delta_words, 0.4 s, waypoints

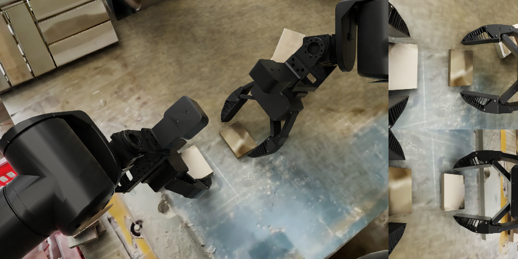R 82 658 307, -56 75 -35, -53 0 85, 83. L 1 660 258, 48 82 30, 53 0 -85, 82. Camera 670, 0 89 45, 100 0 0

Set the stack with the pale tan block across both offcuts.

R up 35 away 1 tipaway 0 close 1 L left 3 up 60 near 3 ccw 2 open 1
